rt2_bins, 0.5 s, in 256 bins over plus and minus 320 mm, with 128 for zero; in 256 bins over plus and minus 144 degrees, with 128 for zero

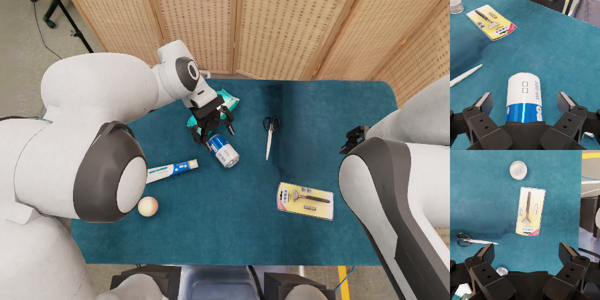R 341 -259 326, 2 0 -100, -100 1 -2, 85. L 492 36 103, -53 -47 -71, -66 75 0, 85. Camera 166 14 863, 36 1 -93, 6 -100 1

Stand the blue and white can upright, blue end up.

0 128 128 128 128 128 128 0 128 127 110 128 128 128 0
